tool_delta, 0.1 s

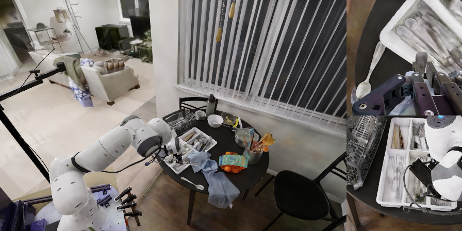R 61 1127 868, 28 96 -3, 15 -1 99, 15. Camera 1229, 0 61 79, 100 0 0

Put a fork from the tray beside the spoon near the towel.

R476473504507501519485
